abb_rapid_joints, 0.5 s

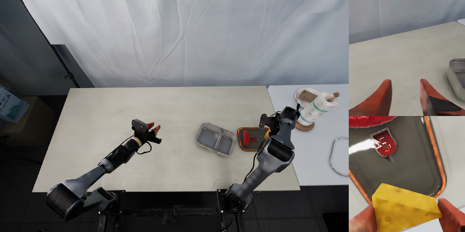R joints -37 118 -91 -1 63 -106, 337 -556 102, 8 -9 -99, 93 -35 11, 64. L joints -35 76 -35 6 -14 -13, 322 74 220, 76 -53 -36, -53 -84 11, 31. Camera -89 -26 1020, 50 0 -86, -1 -100 -1
T_ROB_R: MoveAbsJ [-36.7,118.0,-91.0,-1.1,63.2,-105.8], vmax, fine, tool0;
T_ROB_R: g_MoveTo 63.7;
T_ROB_L: MoveAbsJ [-35.3,75.8,-35.1,5.5,-14.2,-13.3], vmax, fine, tool0;
T_ROB_L: g_MoveTo 31.1;

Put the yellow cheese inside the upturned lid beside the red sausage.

T_ROB_R: MoveAbsJ [-37.0,120.4,-86.7,-1.4,56.6,-105.7], vmax, fine, tool0;
T_ROB_R: g_MoveTo 49.6;
T_ROB_L: MoveAbsJ [-35.4,75.1,-35.2,5.9,-13.7,-16.2], vmax, fine, tool0;
T_ROB_L: g_MoveTo 31.8;
